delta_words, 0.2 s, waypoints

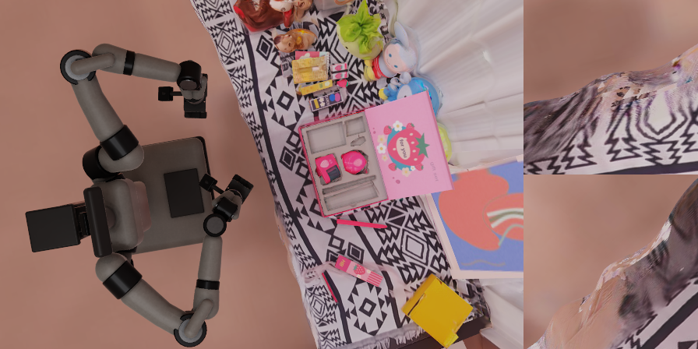R -75 1797 -112, 0 100 -1, 55 1 84, 88. L -186 1797 199, 0 100 0, 3 0 100, 88. Base. Camera 2000, 1 100 -2, 100 -1 0

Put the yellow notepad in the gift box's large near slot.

R open 1 L right 0 open 1 B510499503
